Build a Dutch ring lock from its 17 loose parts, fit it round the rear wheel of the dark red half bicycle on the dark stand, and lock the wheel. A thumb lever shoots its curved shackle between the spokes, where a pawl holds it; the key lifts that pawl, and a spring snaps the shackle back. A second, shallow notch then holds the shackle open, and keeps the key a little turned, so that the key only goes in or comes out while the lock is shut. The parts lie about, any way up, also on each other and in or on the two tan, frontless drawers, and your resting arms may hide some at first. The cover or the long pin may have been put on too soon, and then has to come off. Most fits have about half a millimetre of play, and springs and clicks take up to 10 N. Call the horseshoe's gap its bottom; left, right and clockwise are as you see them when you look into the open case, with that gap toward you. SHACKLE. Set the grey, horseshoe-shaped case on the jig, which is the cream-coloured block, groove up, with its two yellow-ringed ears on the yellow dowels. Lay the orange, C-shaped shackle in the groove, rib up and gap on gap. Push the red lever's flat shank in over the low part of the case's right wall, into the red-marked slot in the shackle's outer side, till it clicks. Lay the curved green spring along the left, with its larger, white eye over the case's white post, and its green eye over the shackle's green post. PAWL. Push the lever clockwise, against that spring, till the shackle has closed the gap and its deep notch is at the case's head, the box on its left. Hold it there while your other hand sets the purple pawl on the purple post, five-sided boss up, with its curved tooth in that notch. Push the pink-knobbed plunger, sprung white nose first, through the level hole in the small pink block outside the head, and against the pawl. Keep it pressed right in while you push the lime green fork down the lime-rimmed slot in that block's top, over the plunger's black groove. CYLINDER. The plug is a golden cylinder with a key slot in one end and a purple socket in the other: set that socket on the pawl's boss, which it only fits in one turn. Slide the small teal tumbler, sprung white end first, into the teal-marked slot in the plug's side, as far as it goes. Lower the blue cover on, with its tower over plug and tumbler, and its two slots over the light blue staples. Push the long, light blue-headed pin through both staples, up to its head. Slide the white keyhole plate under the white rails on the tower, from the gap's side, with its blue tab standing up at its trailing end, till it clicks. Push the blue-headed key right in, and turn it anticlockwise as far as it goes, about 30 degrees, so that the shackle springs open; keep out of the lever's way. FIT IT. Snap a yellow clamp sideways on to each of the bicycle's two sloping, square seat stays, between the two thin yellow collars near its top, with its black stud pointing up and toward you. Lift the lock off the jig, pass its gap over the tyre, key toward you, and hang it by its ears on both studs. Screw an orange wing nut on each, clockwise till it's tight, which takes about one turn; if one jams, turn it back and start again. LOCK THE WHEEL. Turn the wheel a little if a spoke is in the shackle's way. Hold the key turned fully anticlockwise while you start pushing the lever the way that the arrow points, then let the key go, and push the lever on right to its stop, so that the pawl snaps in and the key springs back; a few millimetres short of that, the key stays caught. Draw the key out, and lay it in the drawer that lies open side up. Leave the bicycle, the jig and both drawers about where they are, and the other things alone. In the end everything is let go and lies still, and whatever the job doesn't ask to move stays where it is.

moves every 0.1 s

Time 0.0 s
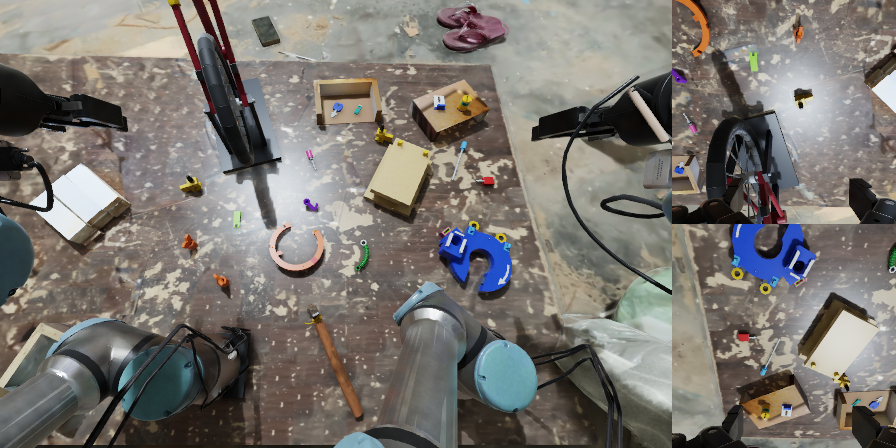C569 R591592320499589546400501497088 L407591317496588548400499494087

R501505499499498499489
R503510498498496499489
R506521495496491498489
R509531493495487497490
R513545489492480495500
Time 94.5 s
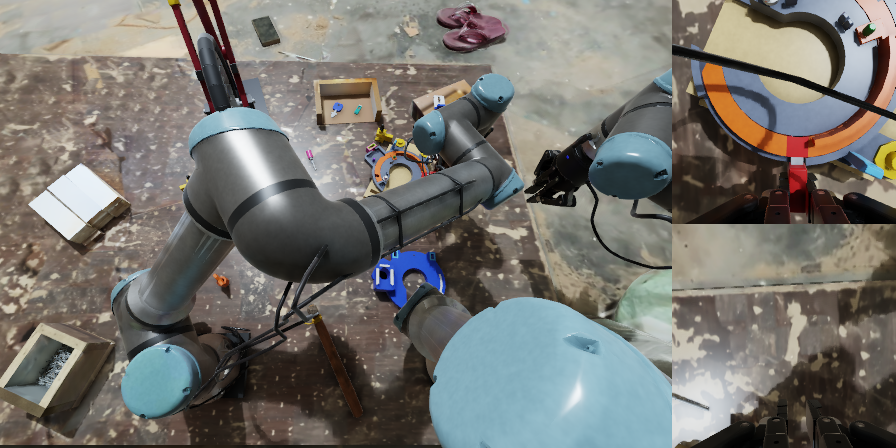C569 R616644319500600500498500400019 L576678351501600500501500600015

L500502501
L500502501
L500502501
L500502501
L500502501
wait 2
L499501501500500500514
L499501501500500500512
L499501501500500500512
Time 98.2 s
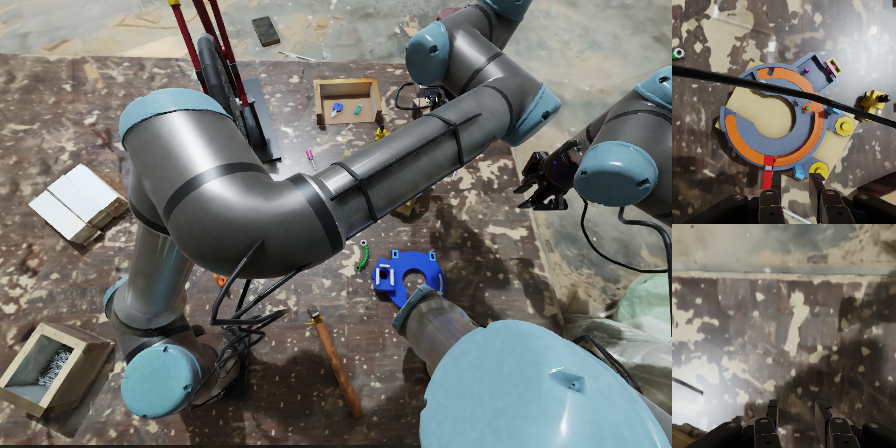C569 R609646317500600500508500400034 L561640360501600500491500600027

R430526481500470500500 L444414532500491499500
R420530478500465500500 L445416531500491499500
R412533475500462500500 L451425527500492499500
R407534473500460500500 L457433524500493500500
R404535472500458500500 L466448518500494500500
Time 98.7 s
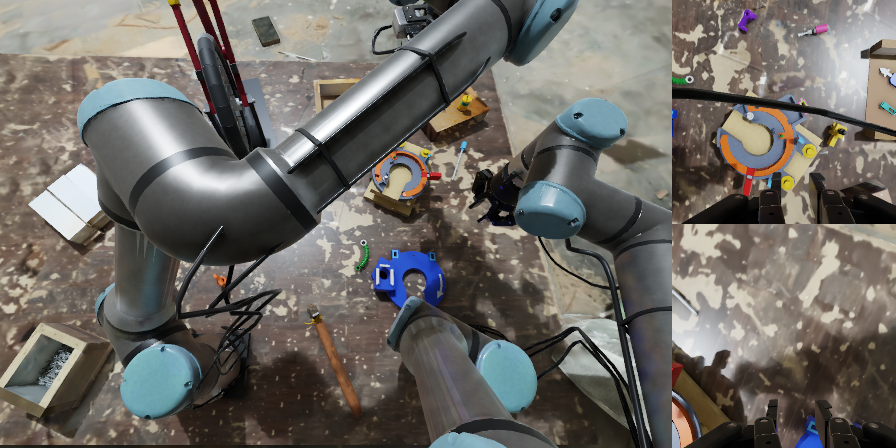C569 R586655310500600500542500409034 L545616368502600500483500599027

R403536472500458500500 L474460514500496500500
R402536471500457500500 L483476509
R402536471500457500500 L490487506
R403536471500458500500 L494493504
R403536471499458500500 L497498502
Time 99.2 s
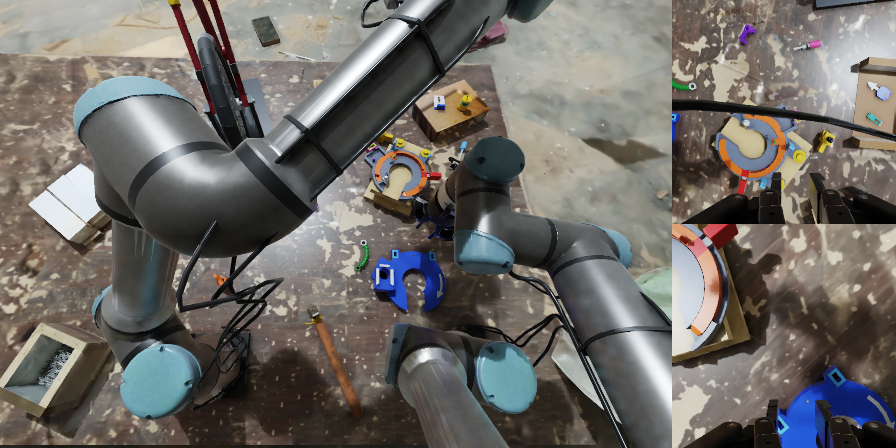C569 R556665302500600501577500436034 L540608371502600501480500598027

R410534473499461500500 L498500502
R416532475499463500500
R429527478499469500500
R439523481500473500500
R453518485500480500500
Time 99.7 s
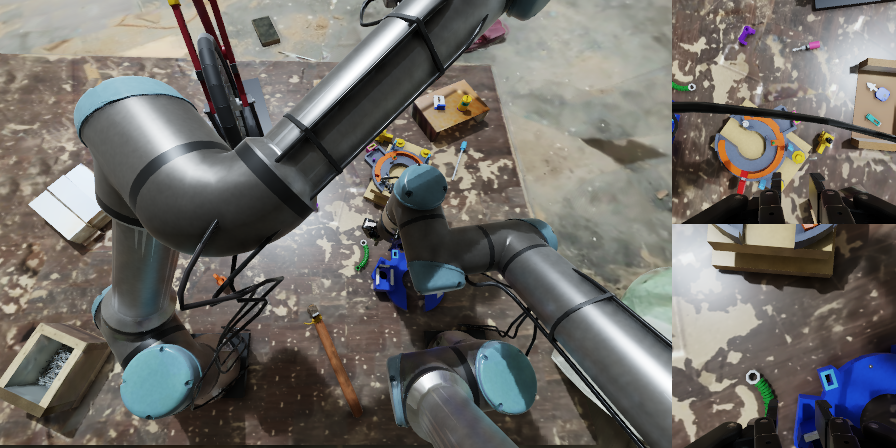C569 R533674295500600500595500467034 L540608371502600500480500598027

R464514488500484500500
R477510492500490500500
R486506494500494500500
R493503497500497500500
R497502498
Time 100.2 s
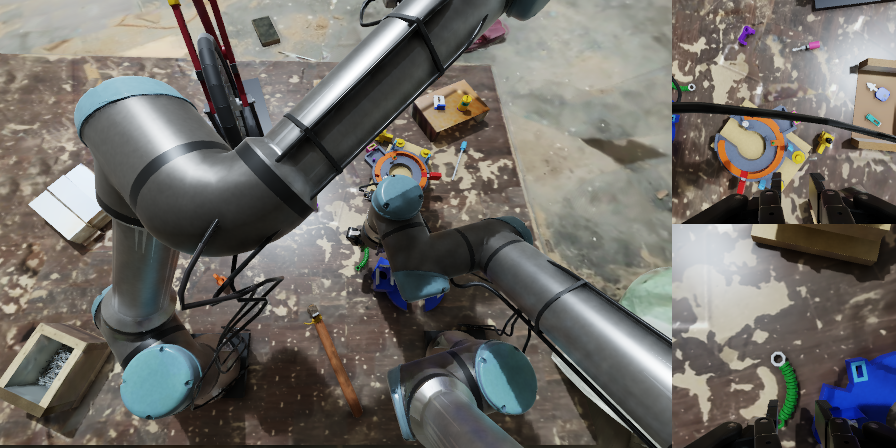C569 R526677293500600500597500477034 L540608371501600500480500598027

R499501499
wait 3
R500507499
R500513499
R500525499
R500534500
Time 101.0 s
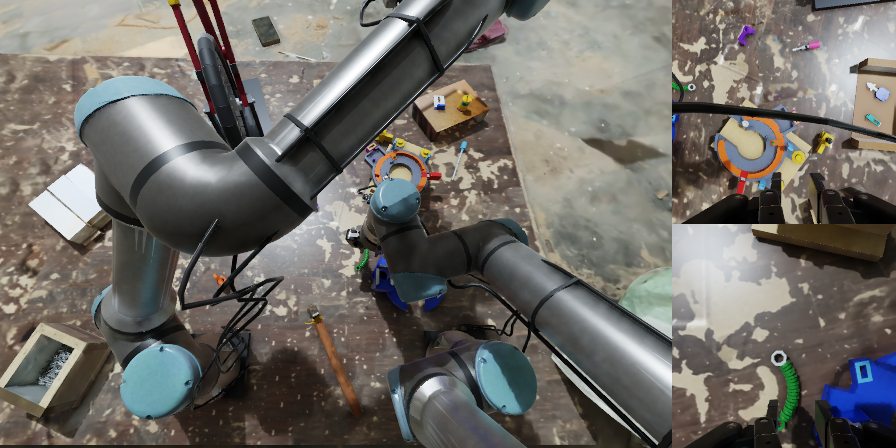C569 R525680293500600500598500478034 L540608371502600500480500598027

R500539500
R500540500
R500534500
R500528500
R500522500
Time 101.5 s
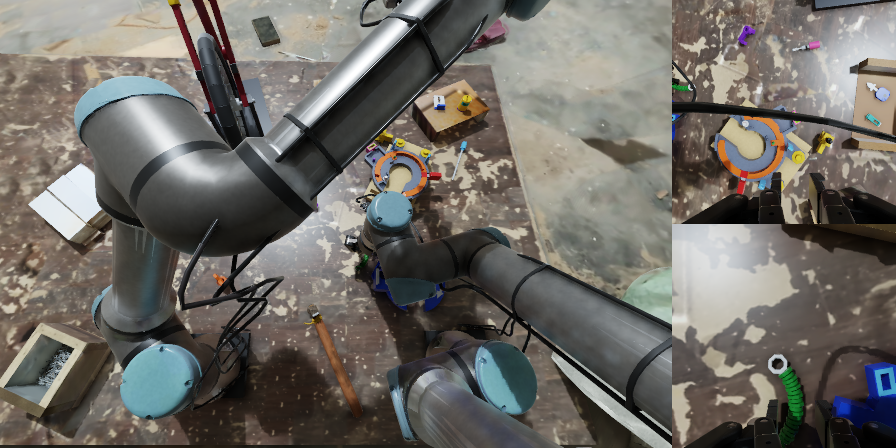C569 R525691293500600500598500478034 L540608371501600500480500598027

R500518500
R500512500
R500508500
R500504500
R500502500
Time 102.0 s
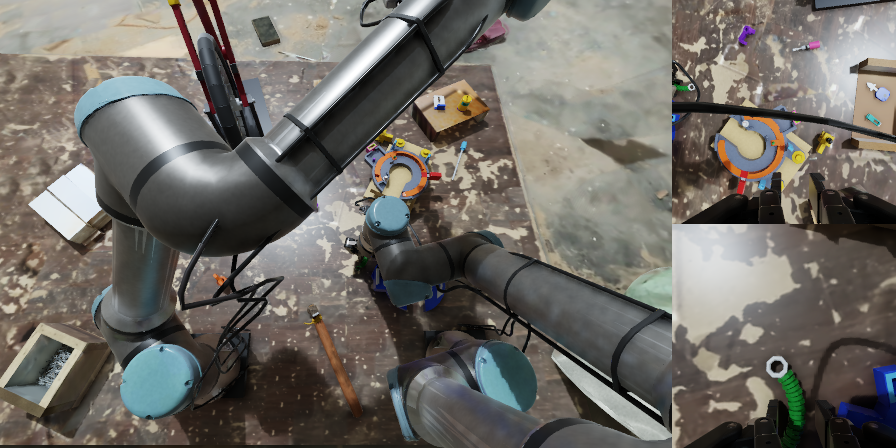C569 R525694293500600500598500478034 L540608371501600500480500598027

hold
hold
hold
R500500501500501500466
R500500501500501500466
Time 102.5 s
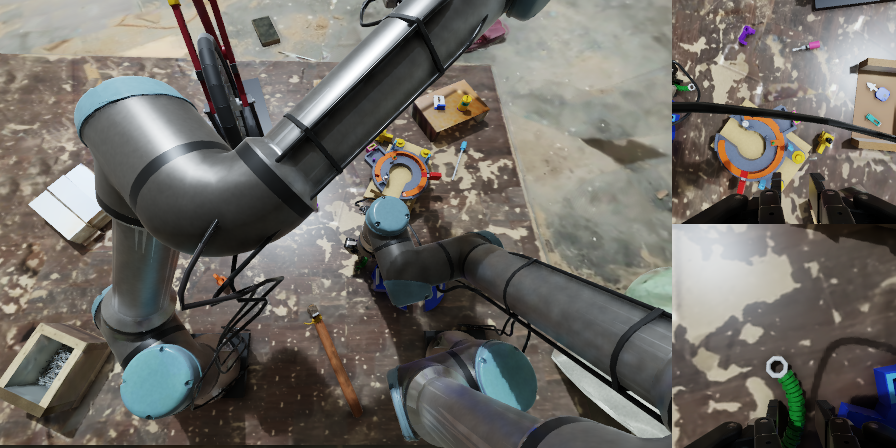C569 R525694292500600500598500478034 L540608371501600500480500598027

R500500501500501500466
hold
R500499501500500500481
R500499501500500500485
R500499500500500500485
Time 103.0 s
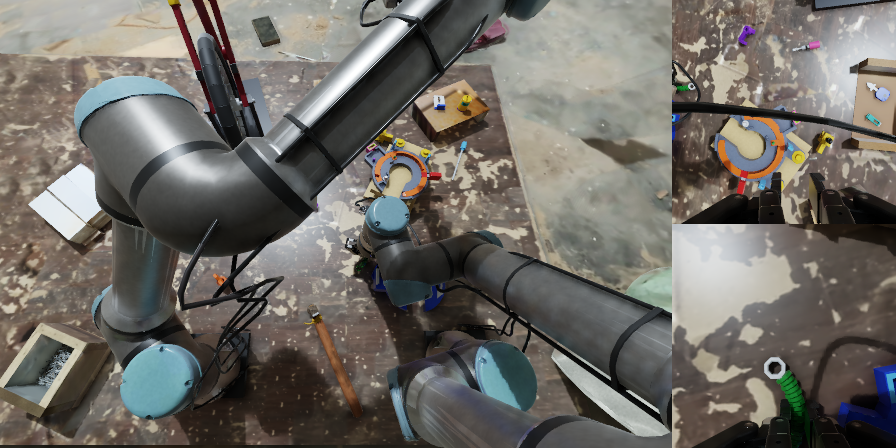C569 R525694293500600500597500477015 L540608371501600500480500598027

R500500500500500500485
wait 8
R500493500 L495500503500499500500
R500486499 L490500506500498500500
R500476500 L479500513500496500500
R500467501500501500490 L469500519500494500500
R501466505500507500490 L455500528500492500500
R502466508500512500490 L443500536500490500500
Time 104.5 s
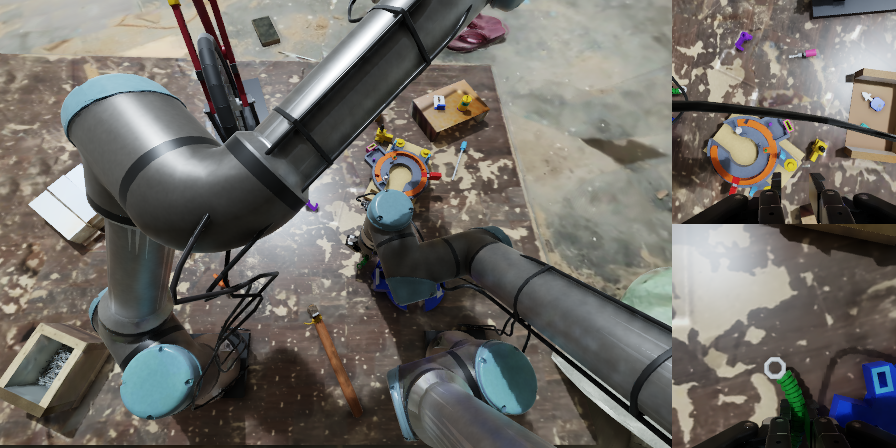C569 R525687293500600500597500476015 L533608375501600500476500597027

R503471515500522500490 L435500541500488500500
R504474520500530500490 L430500543500487500500
R506479527500540500490 L435500540500488500500
R507482532500547500490 L441500536500489500500
R508484535500553500490 L453500529500491500500
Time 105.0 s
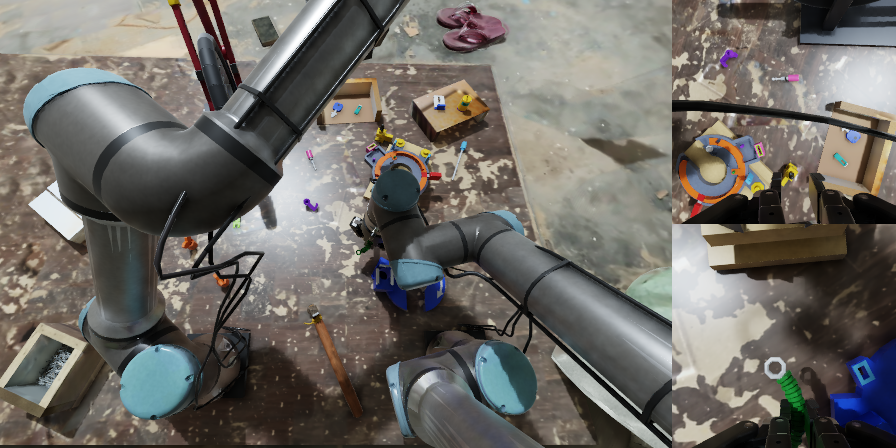C569 R527680299500600500584500445015 L514608387501600501464500593027

R508486537500556500490 L464501523500493500500
R508487538500557500490 L476502515500496500500
R508487539500558500490 L486502510
R508487539500558500490 L492501506
R509487539500559500490 L496501503
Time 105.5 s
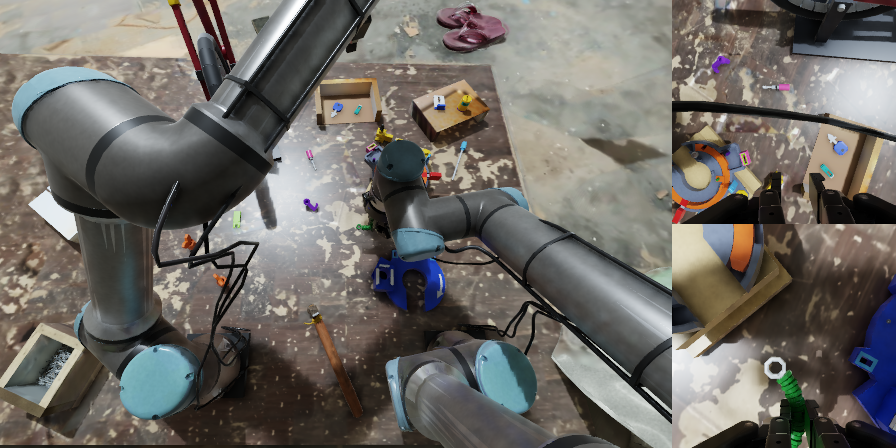C569 R529676311500600500539500408015 L506608391501600501460500592027

R509487539500559500490 L498501502
R509487539500559500490 L499502501
R509487539500559500490 L500502501
R509488539500559500490
R509488539500558501490
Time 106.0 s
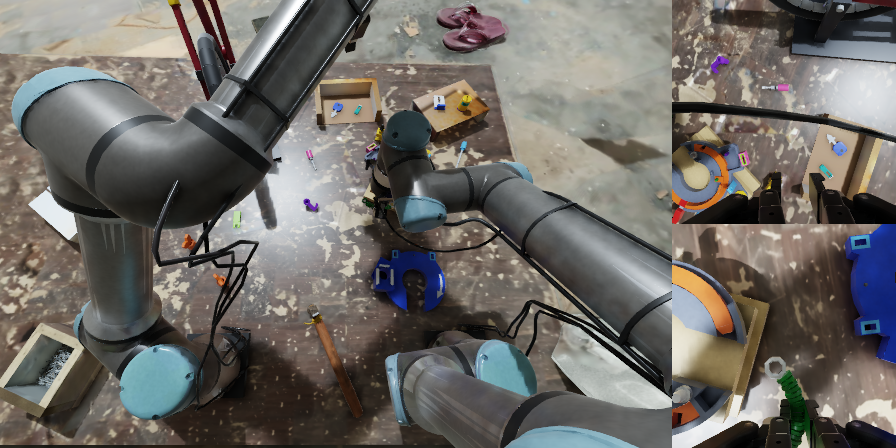C569 R531672322500600500478501402015 L506608391501600501460500592027

R509488539500558501490
R508488539500558501490
R508487539500559501490
R508487539500559500490
R508487539500559500490
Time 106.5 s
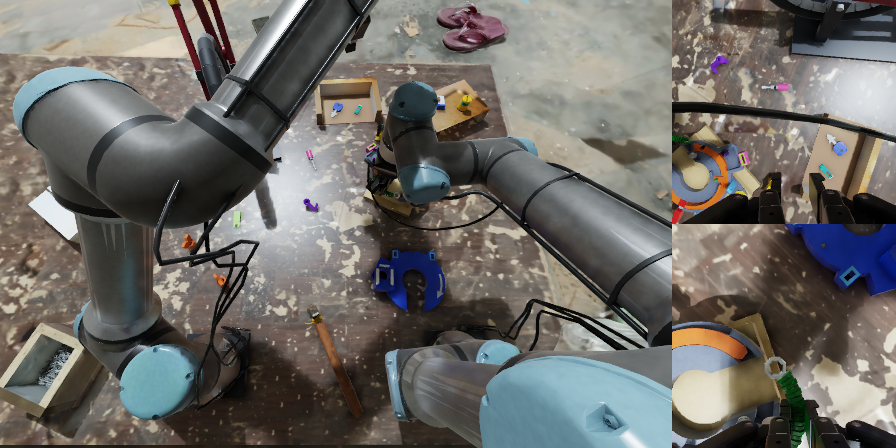C569 R533668334500600501426500433015 L506608391501600501460500592027

R508487540500559500490
R509488540500559500490
R509488540499558500490
R509488539499558500490
R508489537499555501490
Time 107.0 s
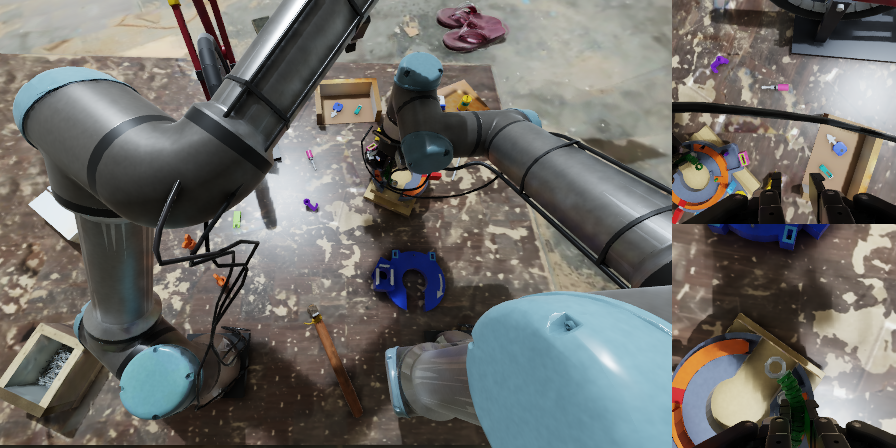C569 R536664346500600501401500488015 L506608391501600501460500592027

R508491535500552500490
R507495530500545500490
R506499526500539500490
R504506519500529500490
R503512514500521500490
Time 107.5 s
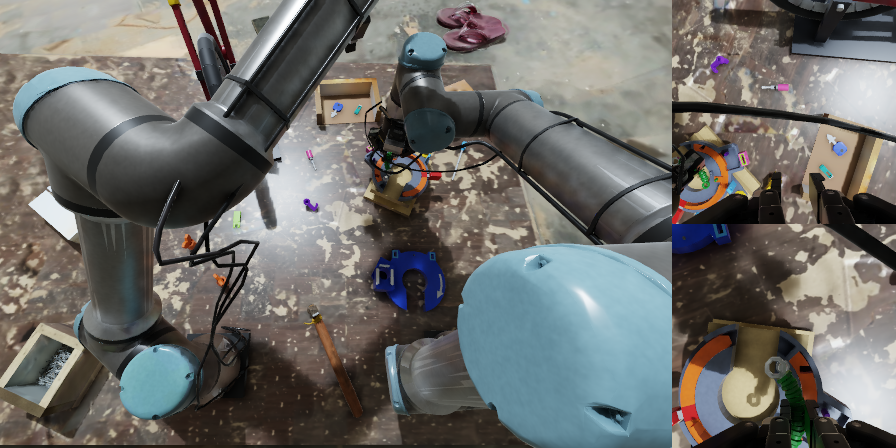C569 R537663355500600501405500532015 L506608391501600501460500592027

R502517509500513500490
R501520506500508500490
R501517503500504500490
R501513501
R500508500
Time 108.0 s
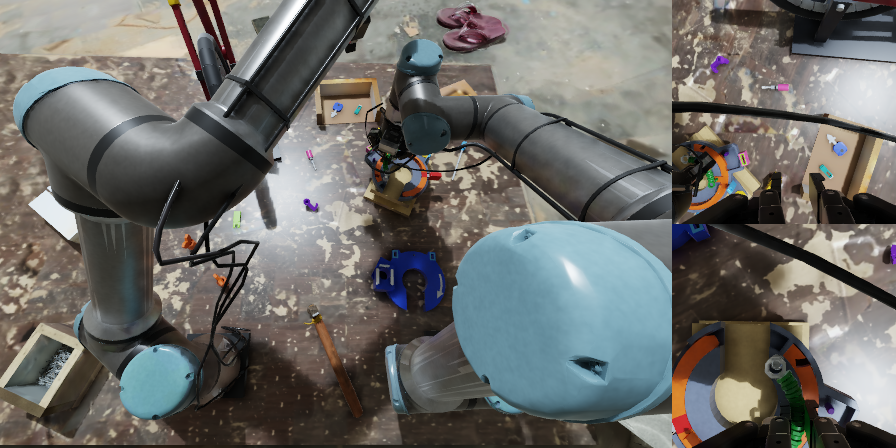C569 R538667357500600501409500540015 L506608391501600501460500592027

R500505500
R500503500
R500502499
hold
hold
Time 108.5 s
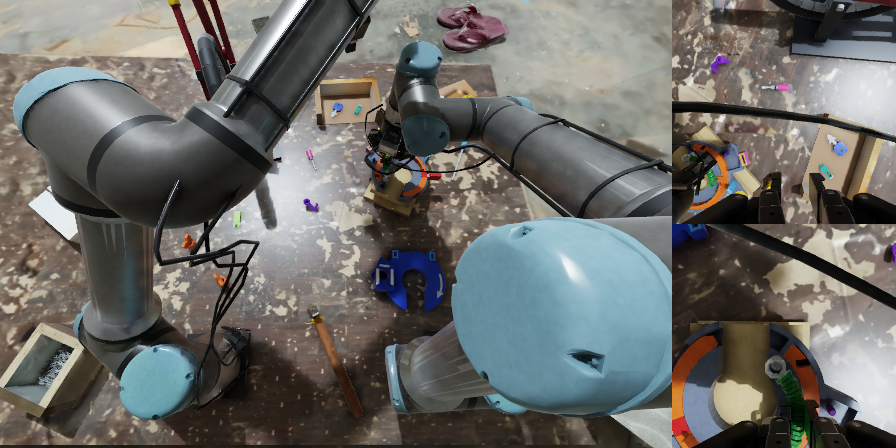C569 R538668357500600501409500541015 L506608391501600501460500592027

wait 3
R500501500
R500503501
R500505501
R500506501
R501505501
R501505501
R500504500
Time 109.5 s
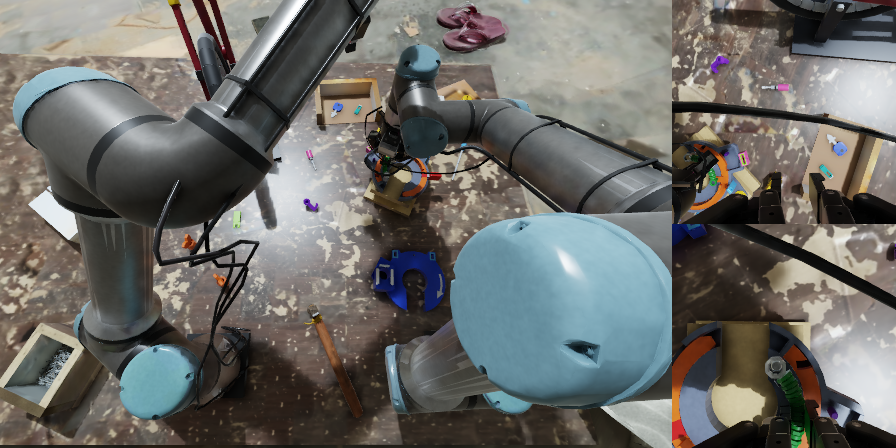C569 R538670357500600500409500541015 L506608391501600501460500592027

R500504500
R500504500
R500504500
R500504501
R500503501
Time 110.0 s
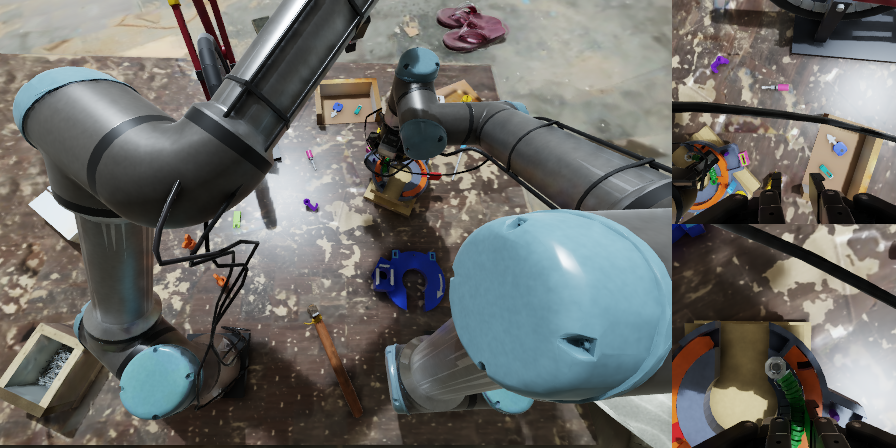C569 R538671357500600500409500541015 L506608391501600501460500592027

R500503501
R500503500
R500503500
R500504500
R500504500
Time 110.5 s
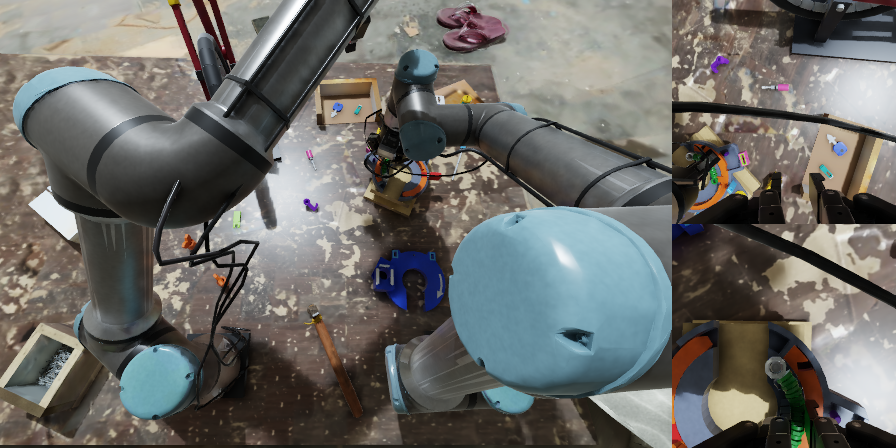C569 R538672357500600500409500541015 L506608391501600501460500592027

R500504500
R500503501
R500502500
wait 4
R500501500
R500502500
R500503500
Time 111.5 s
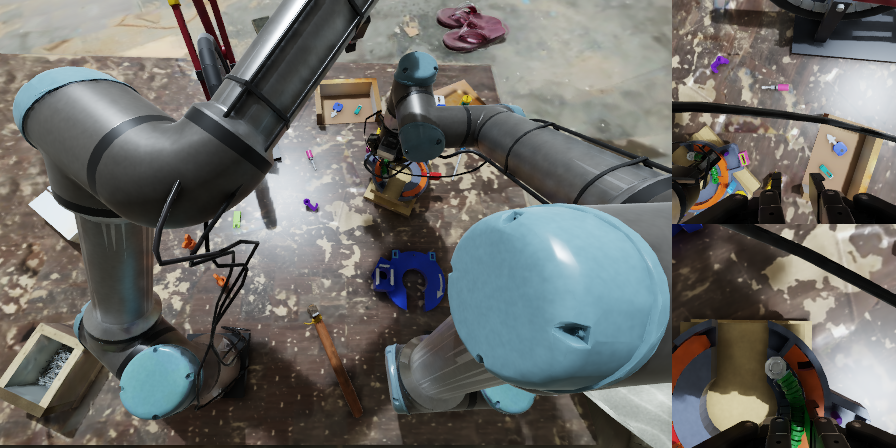C569 R538673357500600501409500541015 L506608391501600501460500592027

R500503500
R500503500
R500503500
R500503500
hold
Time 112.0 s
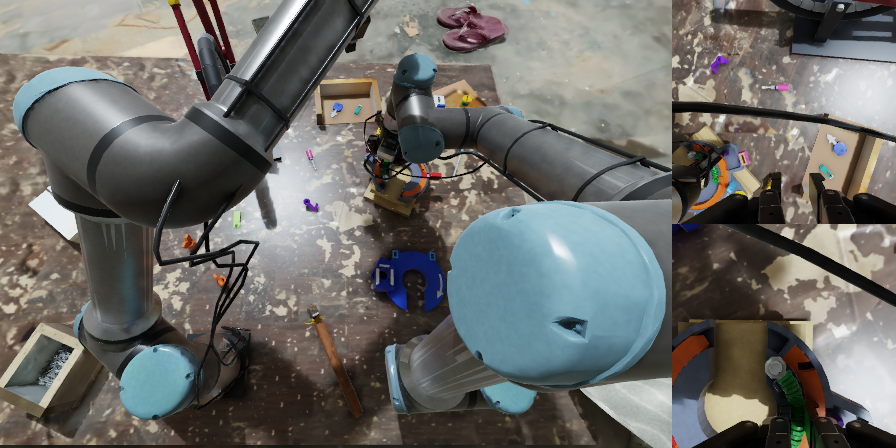C569 R538674357500600501409500541015 L506608391501600501460500592027

hold
hold
hold
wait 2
R500500500500501500514
R500500500500501500512
